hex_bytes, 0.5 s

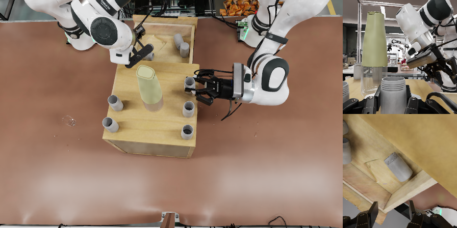R -171 710 583, 4 83 56, -80 36 -47, 55. L 47 662 350, -99 -11 9, 10 -2 99, 41. Camera 1046, -2 94 34, 100 2 0

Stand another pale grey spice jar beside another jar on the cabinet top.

8B277097E4EF8834BE62B7F97FD8027F77F8803FD5
